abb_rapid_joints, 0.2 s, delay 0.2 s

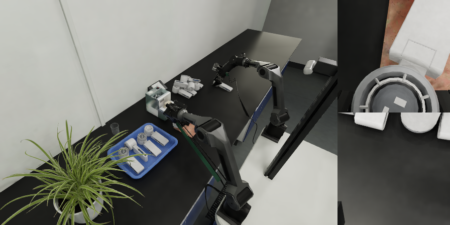R joints -23 123 -101 25 54 -55, 491 -424 121, 50 17 -85, 35 -93 2, 69. L joints -15 131 -104 -36 55 85, 475 57 74, 18 -54 -82, -98 -14 -13, 55. Camera 0 741 842, 48 -60 -64, -78 -62 0
T_ROB_R: MoveAbsJ [-23.0,122.7,-101.3,25.0,54.4,-54.8], vmax, fine, tool0;
T_ROB_R: g_MoveTo 69.2;
T_ROB_L: MoveAbsJ [-15.5,130.7,-104.0,-36.0,55.4,85.5], vmax, fine, tool0;
T_ROB_L: g_MoveTo 54.7;

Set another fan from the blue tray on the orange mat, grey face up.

T_ROB_R: MoveAbsJ [-16.2,121.3,-97.7,28.8,51.7,-59.8], vmax, fine, tool0;
T_ROB_R: g_MoveTo 70.3;
T_ROB_L: MoveAbsJ [-18.2,135.5,-107.5,-33.8,56.8,84.1], vmax, fine, tool0;
T_ROB_L: g_MoveTo 13.7;
